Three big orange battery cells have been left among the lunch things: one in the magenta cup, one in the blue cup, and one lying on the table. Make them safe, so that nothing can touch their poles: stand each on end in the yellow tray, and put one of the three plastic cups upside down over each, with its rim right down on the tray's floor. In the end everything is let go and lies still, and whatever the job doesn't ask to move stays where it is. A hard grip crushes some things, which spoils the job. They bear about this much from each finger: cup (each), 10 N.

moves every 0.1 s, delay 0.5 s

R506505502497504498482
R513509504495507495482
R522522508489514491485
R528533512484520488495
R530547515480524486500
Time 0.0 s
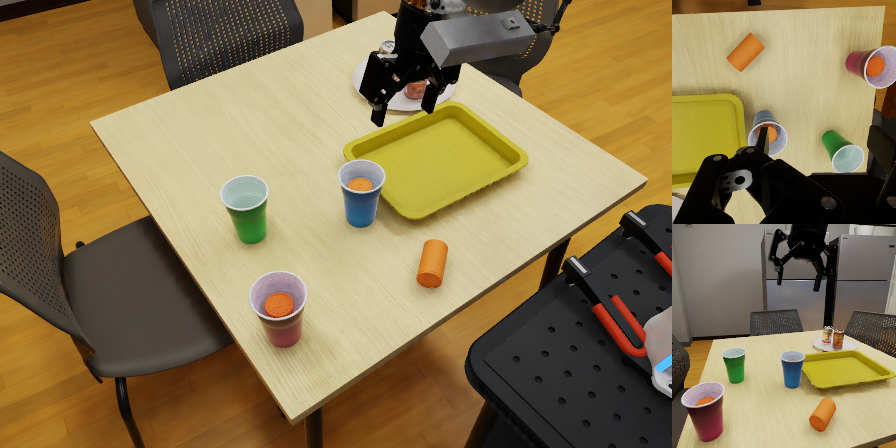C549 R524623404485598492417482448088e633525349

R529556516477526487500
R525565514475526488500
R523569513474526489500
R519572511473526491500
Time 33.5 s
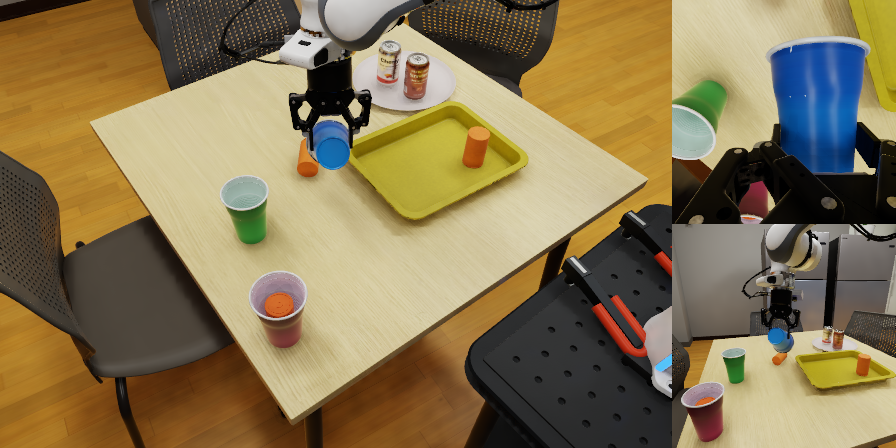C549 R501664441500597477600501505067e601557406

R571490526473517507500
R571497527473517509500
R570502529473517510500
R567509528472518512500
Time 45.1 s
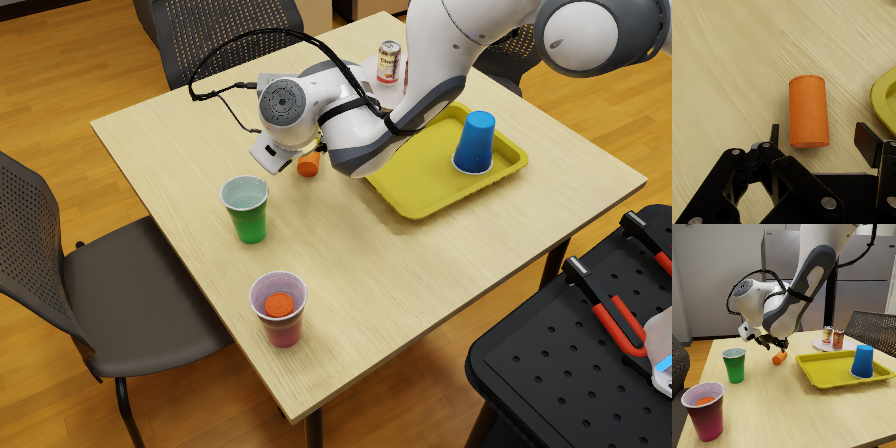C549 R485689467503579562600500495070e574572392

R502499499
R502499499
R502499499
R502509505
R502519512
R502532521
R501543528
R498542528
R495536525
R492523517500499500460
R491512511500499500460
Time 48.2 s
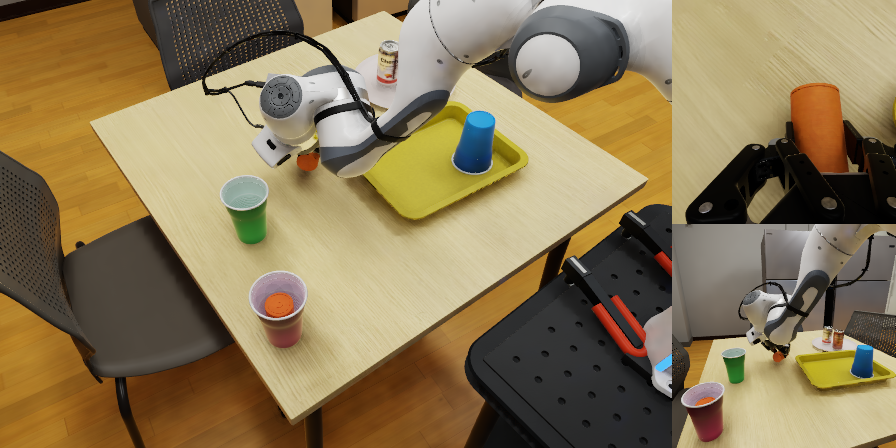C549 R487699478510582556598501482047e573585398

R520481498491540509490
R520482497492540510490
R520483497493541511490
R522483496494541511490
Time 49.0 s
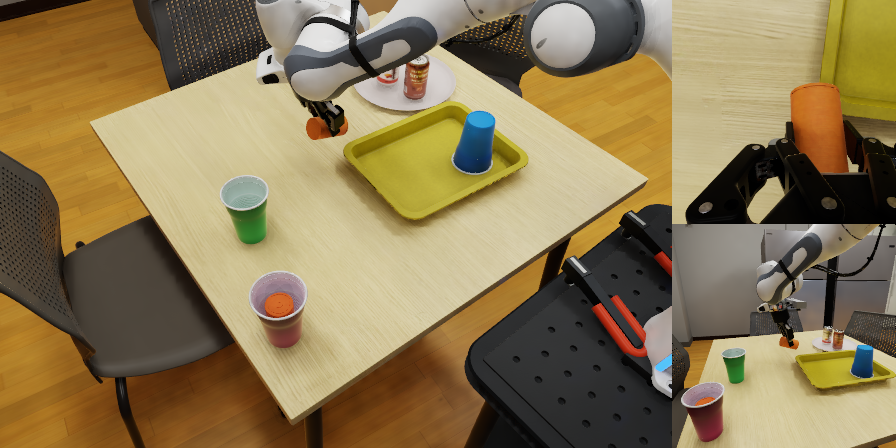C549 R497685479521596518560502420047e579582404

R535483487500540512490
R537484486501540512490
R540485485503541511490
R541486485504541511490
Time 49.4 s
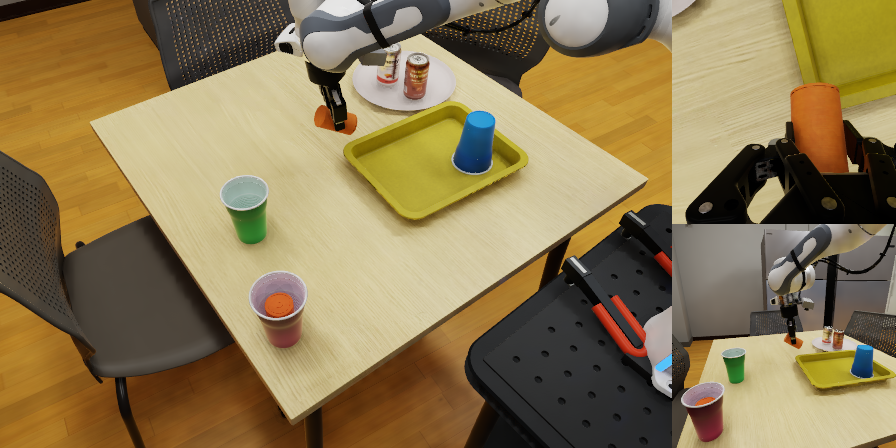C549 R502683481512599505524502403047e584578408

R543487485505541510490
R545487485506541510490
R545488485507541509490
R545488485509541509490
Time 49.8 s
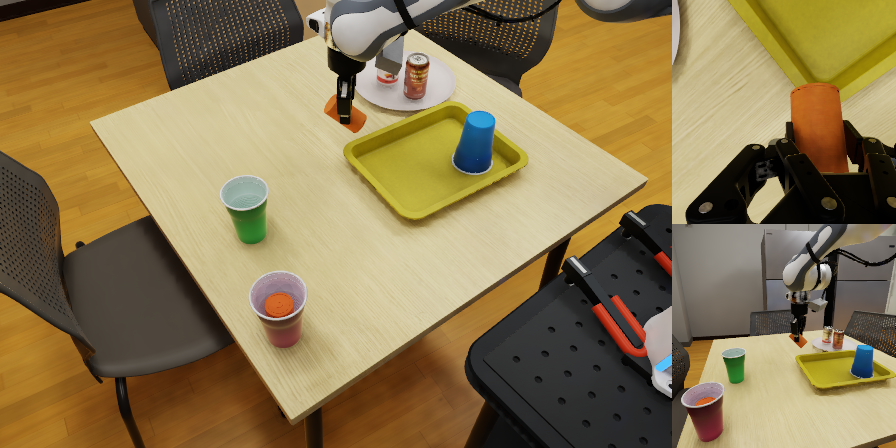C549 R506681483499600502490502401047e591570409

R543488485510541508490
R541488485511540508490
R539488485512540507490
R538489486513540506490
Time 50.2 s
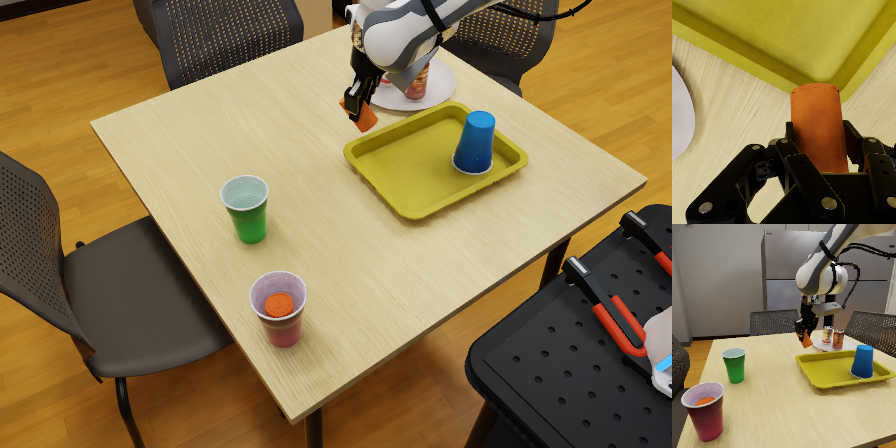C549 R514680484485598510447501415047e597559405

R537490487513540506490
R534491488514540505490
R532493491515540504490
R530496495516539503490
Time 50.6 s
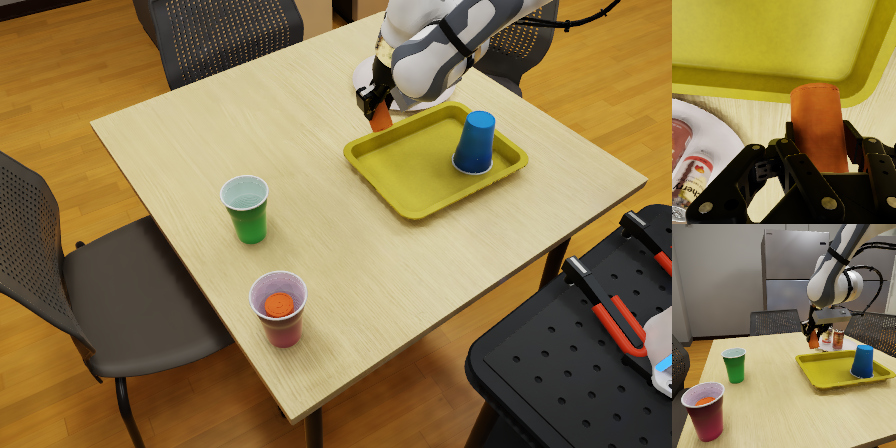C549 R523680485484595527418502442047e596553397

R528499498517539502490
R529502501517540500490
R530502503517541498490
R528501505517541497490
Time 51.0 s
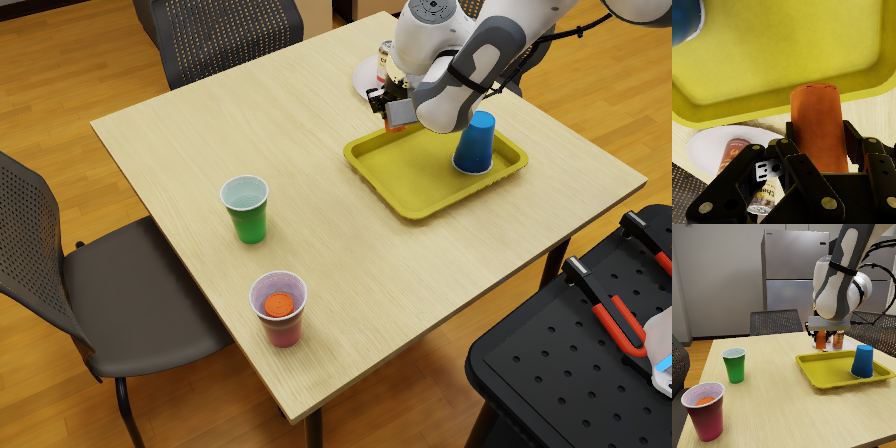C549 R532679483494589544402504479047e585551383

R525501508518541496490
R523501510518541495490
R521504510517538494490
R519507510516535493490
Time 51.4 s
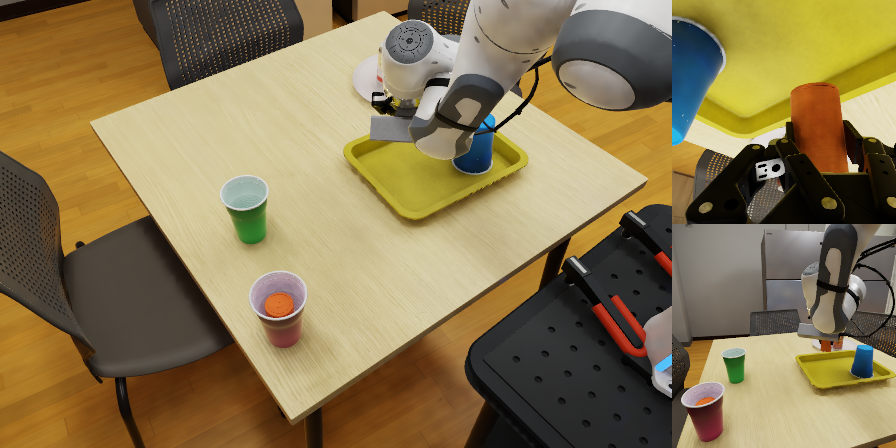C549 R539680481513582555402504517046e571559366

R516506510514529494490
R513503510511523495490
R509498510508516497490
R505492509506511499490
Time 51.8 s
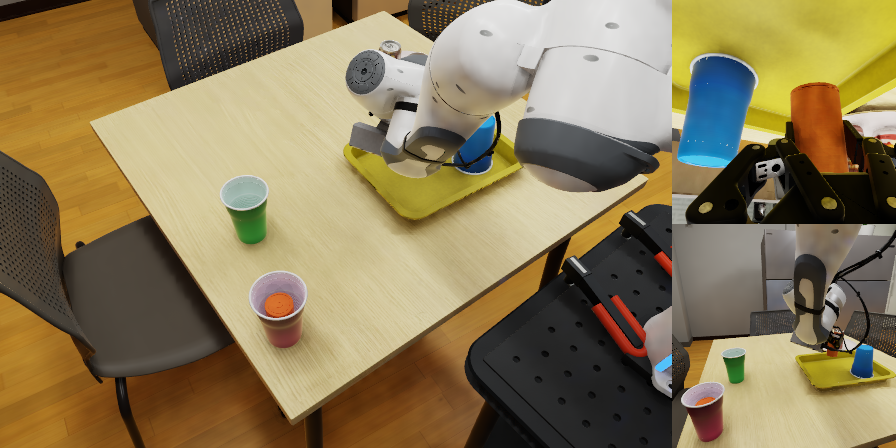C549 R546684481540573555416504554046e562572357

R503488506504507501490
R503486503503506502490
R504486502502506502490
R504486501502506502490
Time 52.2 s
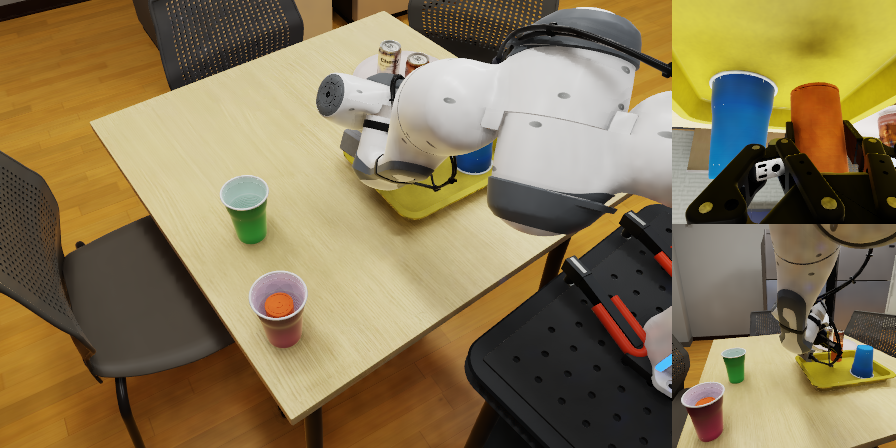C549 R550689482559563550433503574046e557586357

R503488501502504502490
R502492499501503501490
R501496497
R500498497
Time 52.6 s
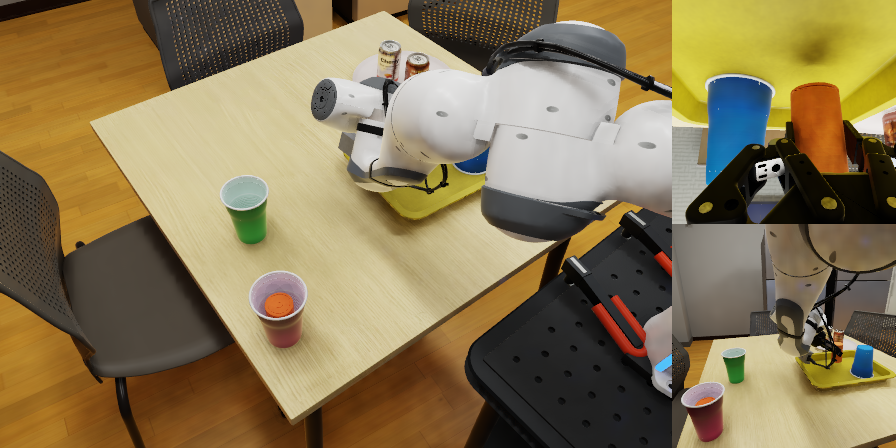C549 R550690483561561550436502576046e556590358

R500499497
R500500498
R500501498
R501502498
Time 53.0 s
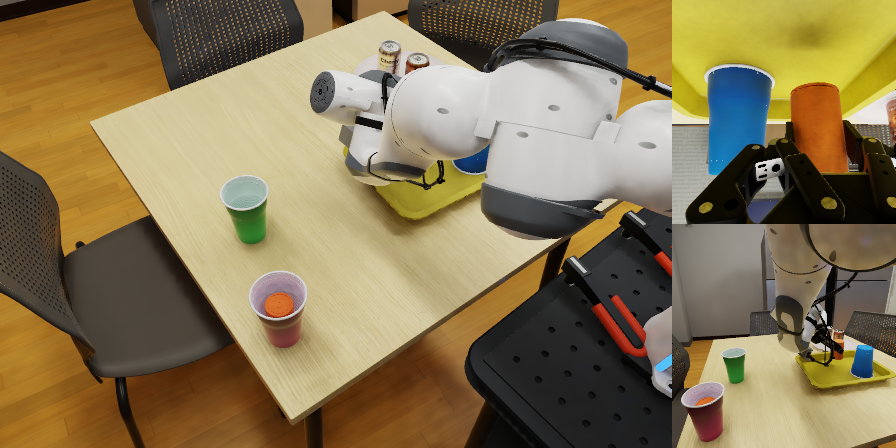C549 R551687484563560549439500579046e556589359

R501502499
R501502499
hold
hold
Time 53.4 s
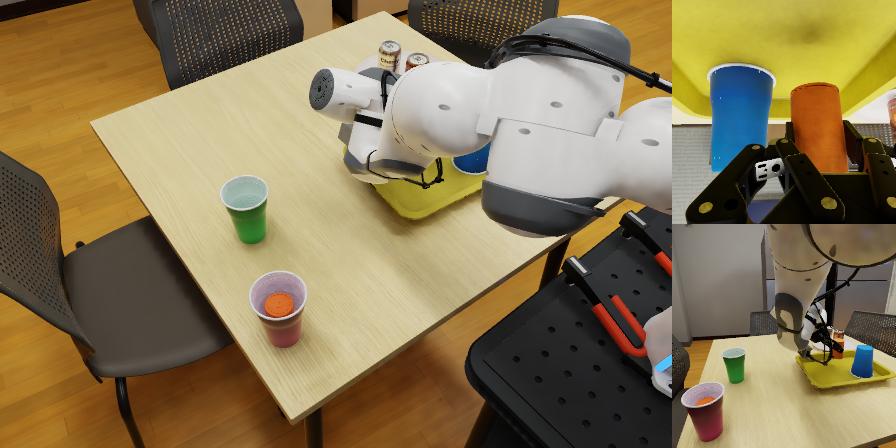C549 R551686484563561548439500580046e556588359

hold
hold
hold
hold
hold
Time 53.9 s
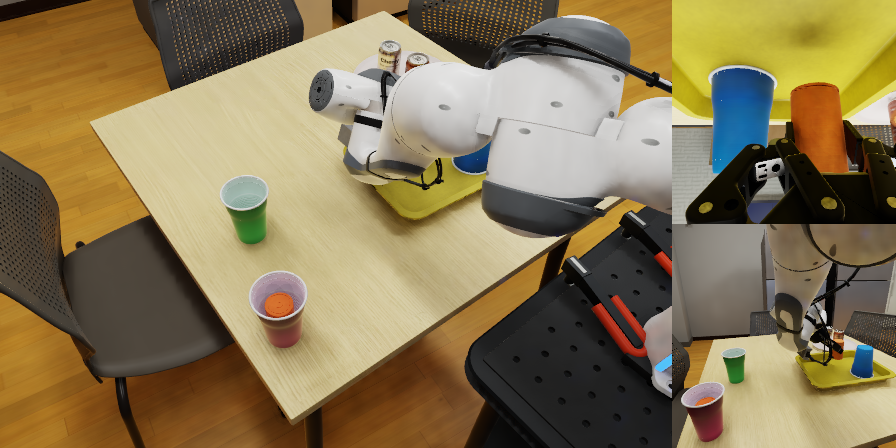C549 R551687483563561548439500580046e556588359

hold
R498508499
R496517498
R495527498
R494533501
R495529506
R497523511502498500490
R498516513503498500490
R497510512503498500490
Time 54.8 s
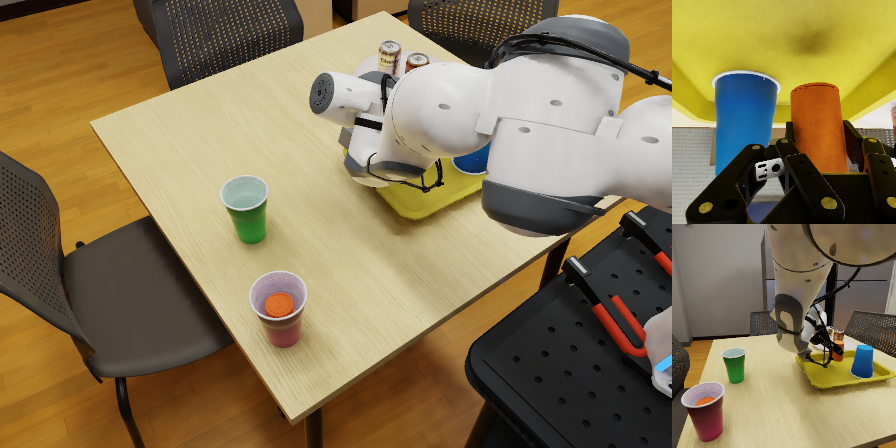C549 R551689482563562547440501580046e556589359

R496507511503499500490
R495506510503499499490
R496506509503499499490
R497506509
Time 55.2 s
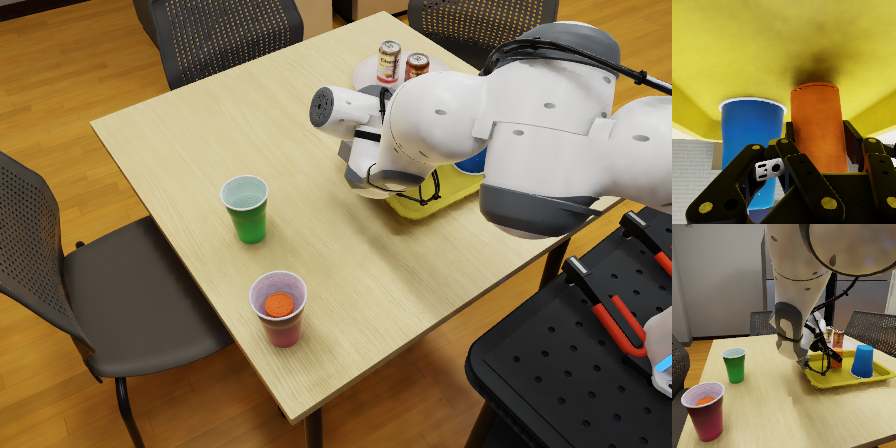C549 R551696480563563546440502580046e556591360

R498506508
R499504507
R499501505
R500501502
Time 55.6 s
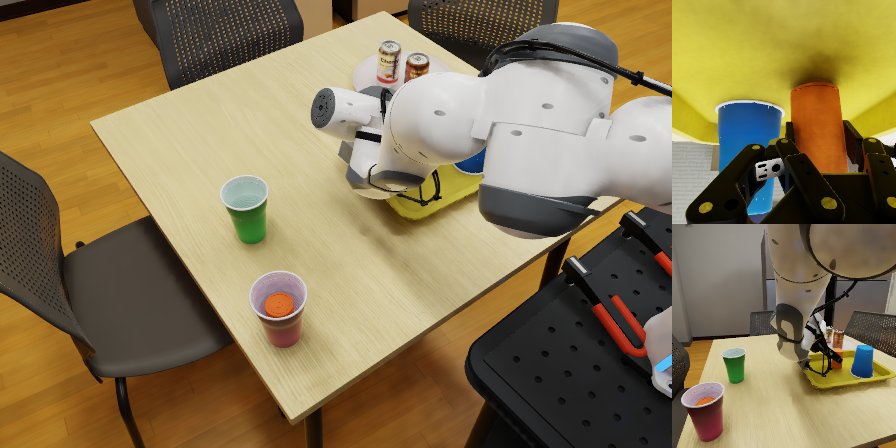C549 R551697481563563546440501580046e556592361

R500501499
R500501498
R500501498
R500501498
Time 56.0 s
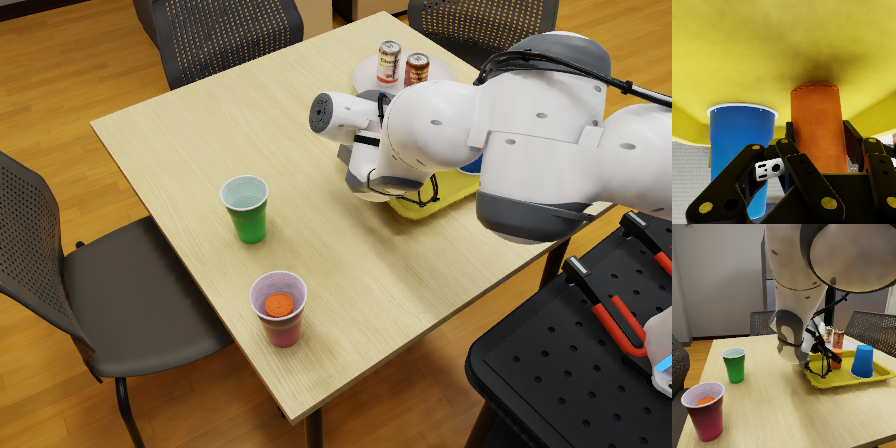C549 R550698483563561548439500579046e556594361

R500501498
R500501497
R500501497
R500501498
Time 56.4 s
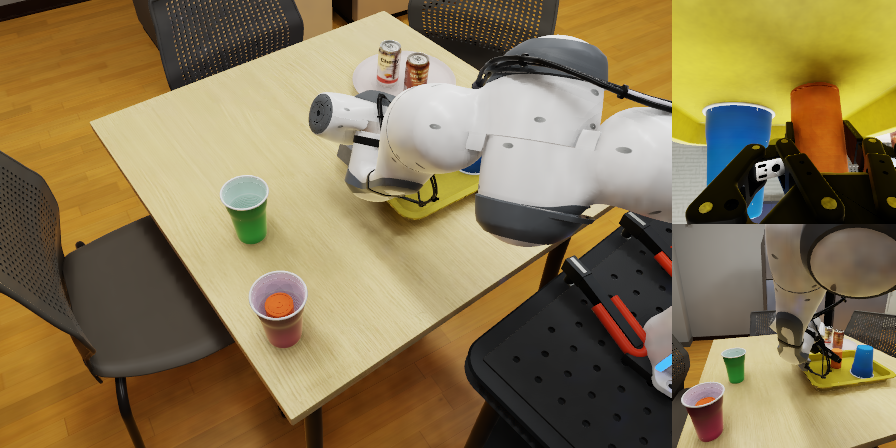C549 R550698483563560549439500579046e556595362

R500501498
R500501498499499500524
R500501498499499500524
R500501498499499500524
R500499499499499500517
R501497501499499500508
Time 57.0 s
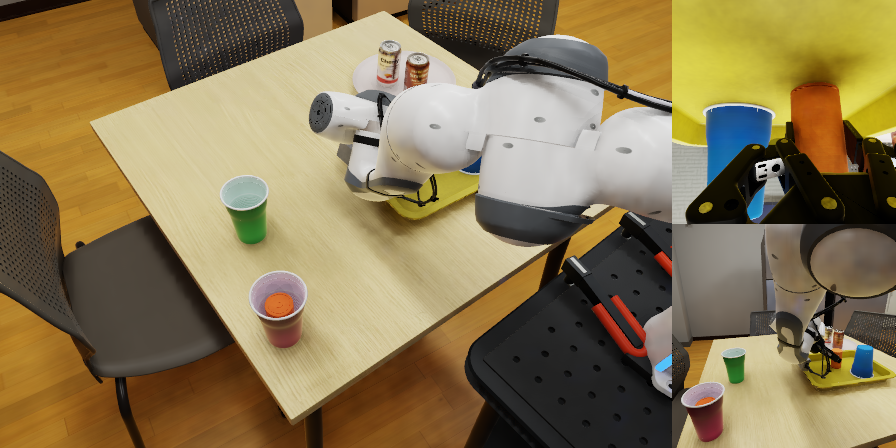C549 R550698483563561548439499580046e556595362

R501497501
R501496501
R501496501
R502496501
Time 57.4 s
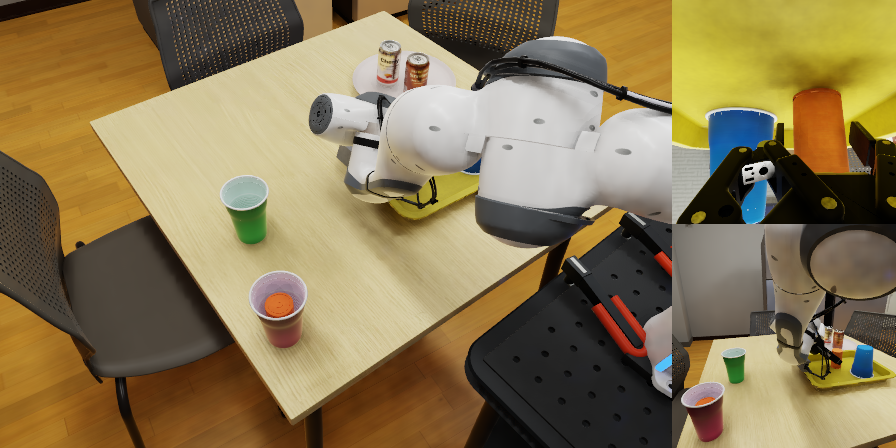C549 R550699483563561548439500580066e555596361

R502497501
R501498500
R500498499
R493490494
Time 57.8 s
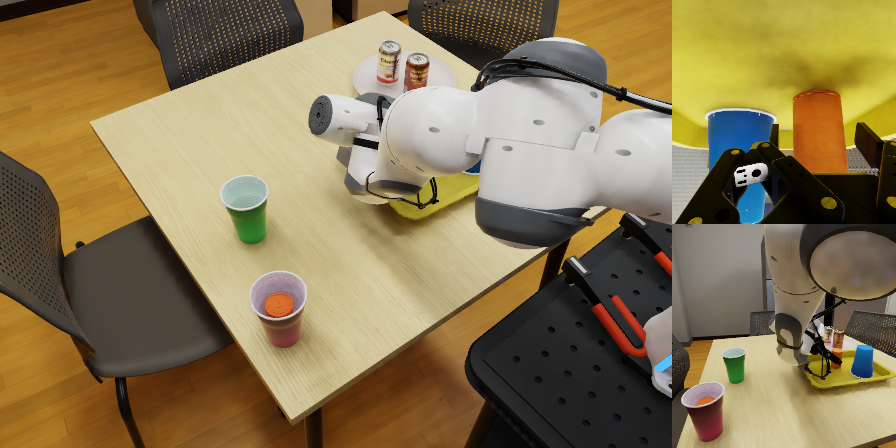C549 R550699483563561548439500579071e555596361

R487483489
R477469479
R470457471499500500500
R465452455493499508518
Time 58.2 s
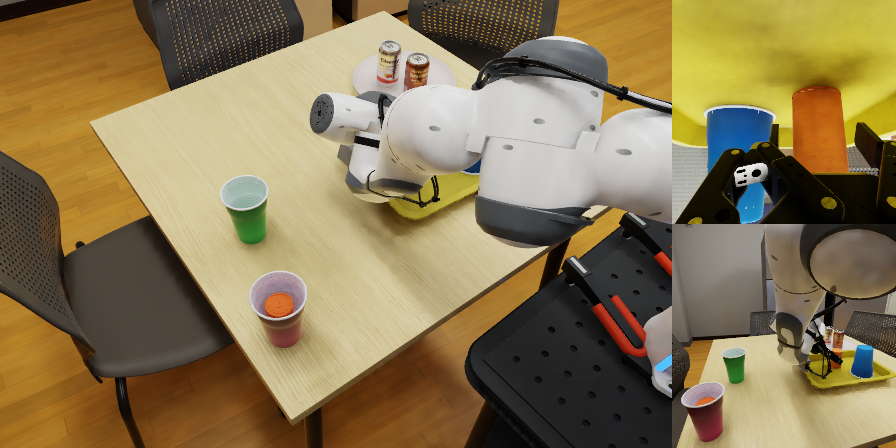C549 R550699483563561548439500579071e555595361

R463452444486498515518
R468462435479498522515
R471472432474498527506
R472484429471497531500
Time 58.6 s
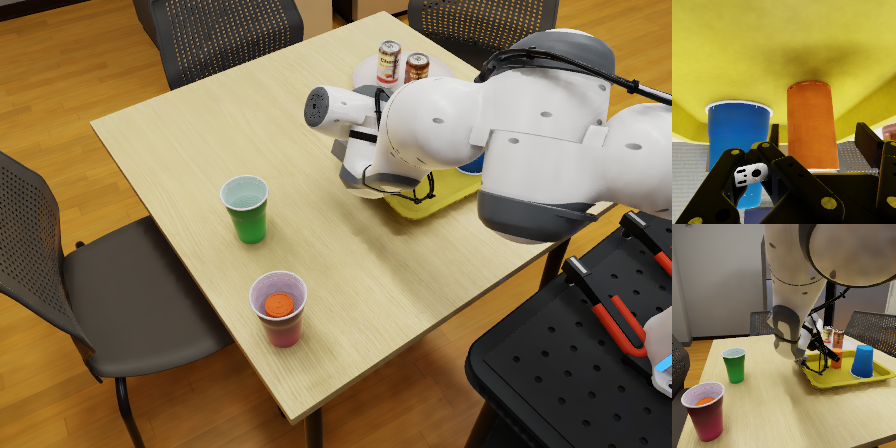C549 R546694481561563548438499579071e556591359

R471490427470496532500
R468494424470496532500
R466495422470496531500
R465497422470496531500
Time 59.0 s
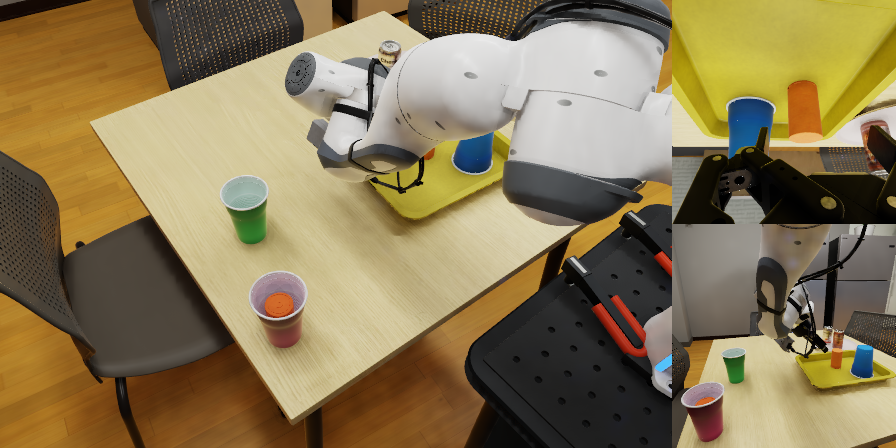C549 R533681468549576543436499576088e561575354

R465498423471496530500
R466501425471496529500
R467504426471496528500
R468508429471497527500
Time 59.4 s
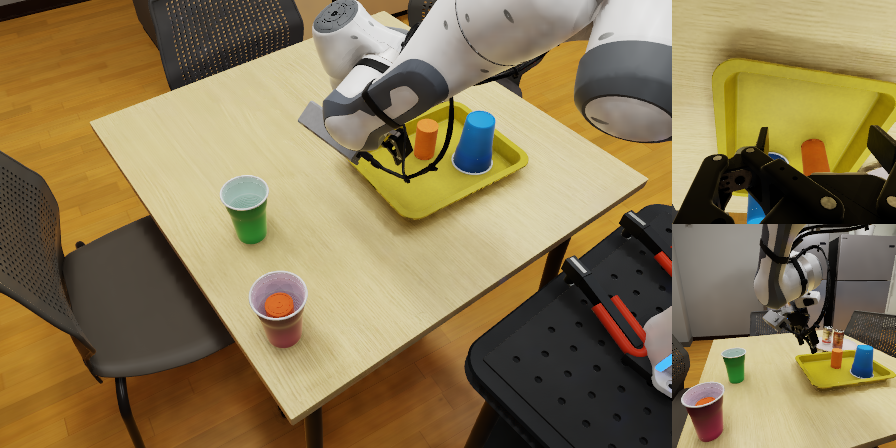C549 R523678448521596519432500573088e573554357

R469512432471497526500
R471516434470497524500
R471518435469496524500
R470522441468496524500
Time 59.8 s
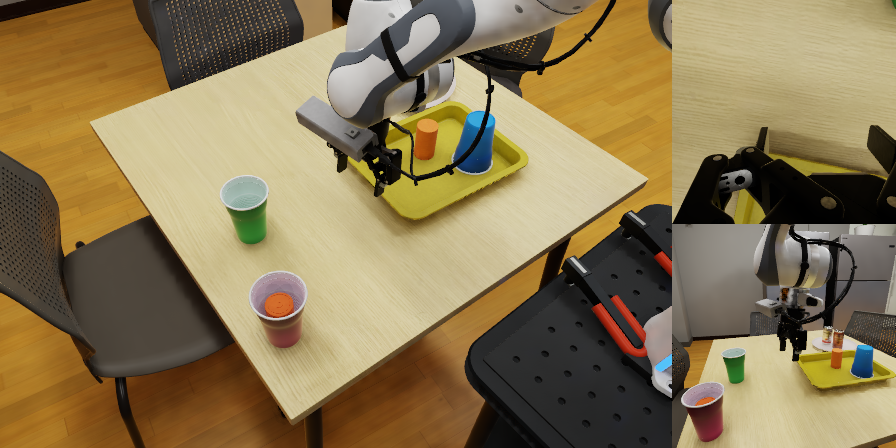C549 R510678424488599488428500569088e584544364

R470527445468496523500
R469534452469496521500
R467540457471497519500
R470541467476498514500
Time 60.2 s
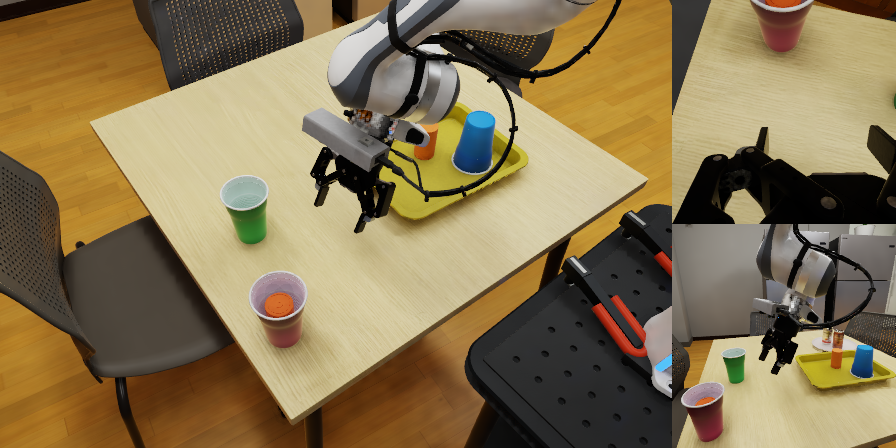C549 R499678403462583460425498566088e587544371

R473540474481499511500
R480531485487500506500
R486522493491501502500
R490514498493501500500
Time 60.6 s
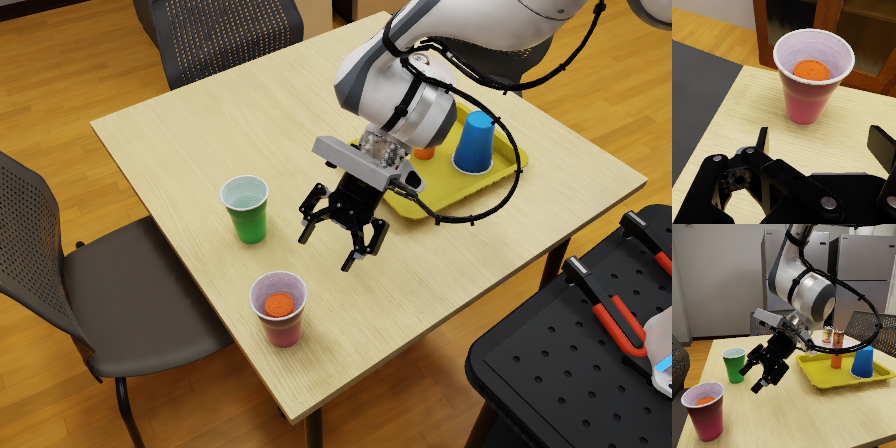C549 R493681387449560438422498562088e584549379

R493510500494501499500
R495510500495502499500
R497512499495502498500
R499512499495501498500
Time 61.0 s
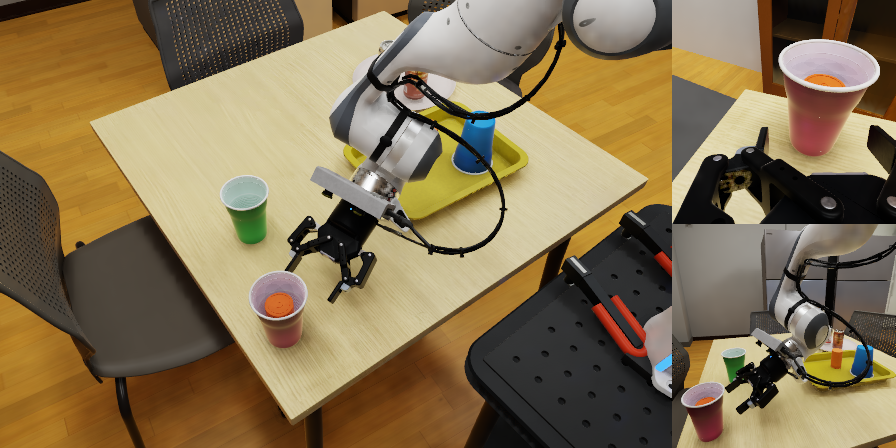C549 R487689377444540427420497560088e577562387

R499510499496501498500
R498505500497501498500
R498501500
R498497500
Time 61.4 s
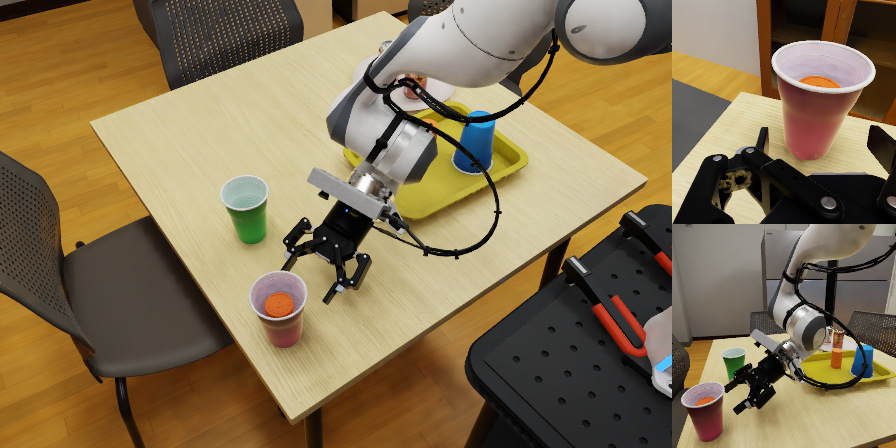C549 R485690377443538427420496560088e576564388

R499496500
R501497500
R502498499
R503499499
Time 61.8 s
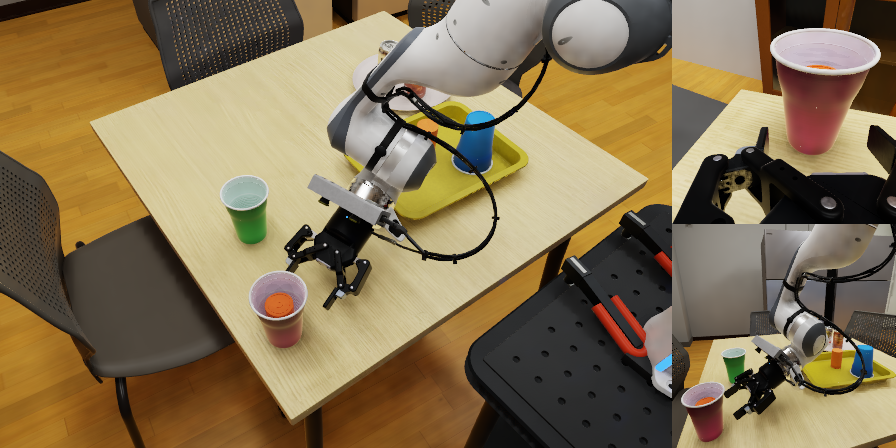C549 R485693377443535426420500561088e575568389

R503498499
R503499499
R503499499
R503499499
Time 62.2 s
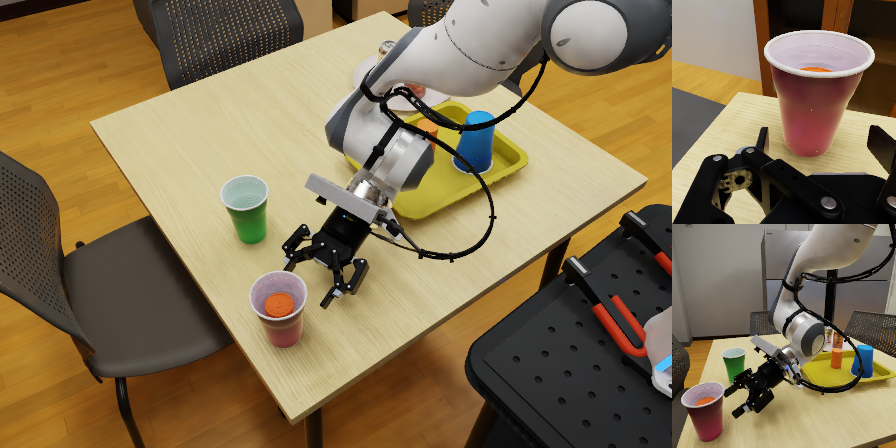C549 R484693377443535426421501561088e574568389

R497504492
R492510485
R484519476
R477528470
R477531473
R478530479
R483524491
R488518500
R491514505502501502481
R492512505502501502481
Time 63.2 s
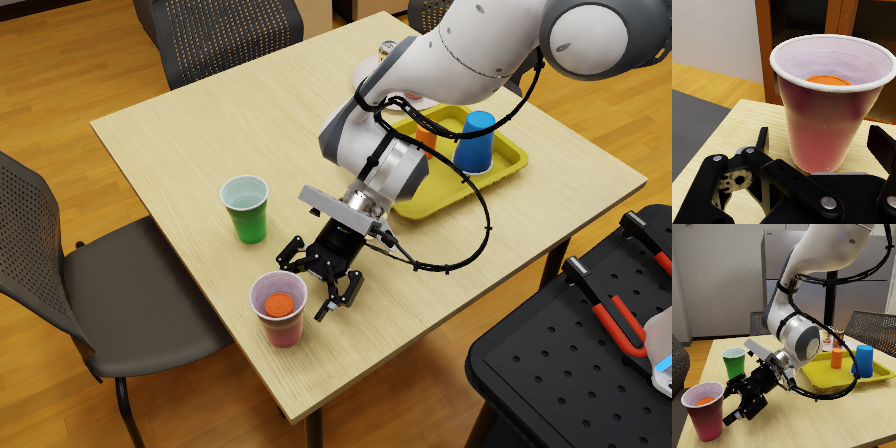C549 R481695370444535425420502560088e573569388

R492511505502501502484
R493511505502501501494
R495510503
R496508502
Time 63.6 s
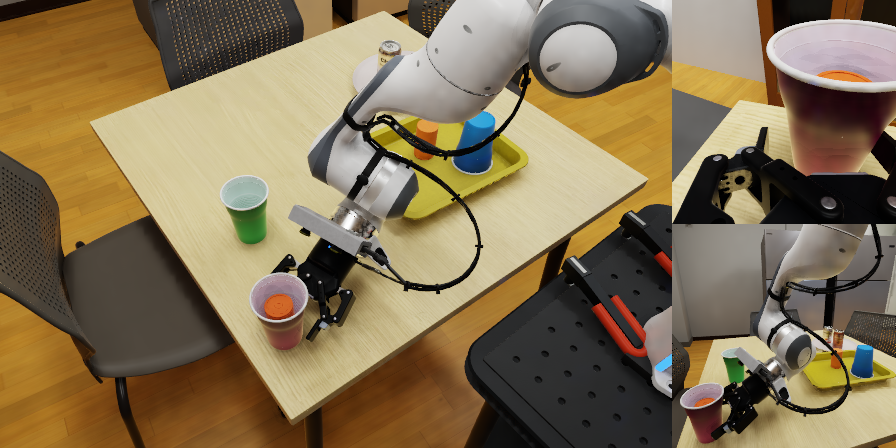C549 R478699365445535425420503560087e570573386

R497505500
R498501500
hold
R500498499
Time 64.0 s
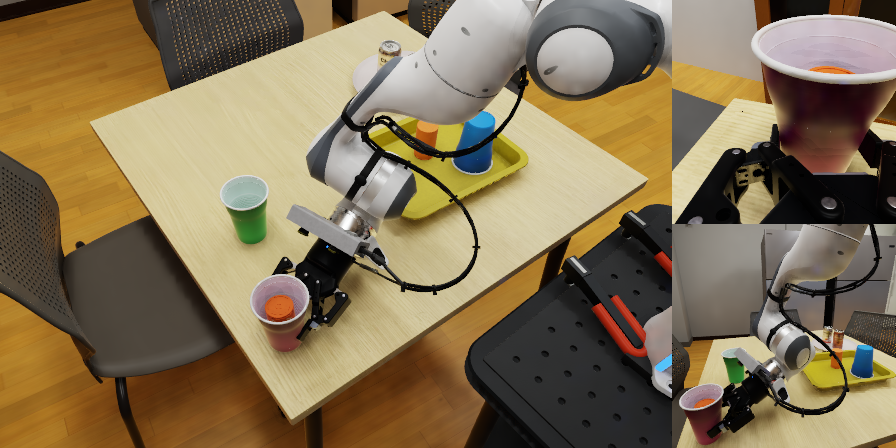C549 R477700366444535425420502561069e570574386

R500498499
R501489499
R501480499
R507470506501500499500
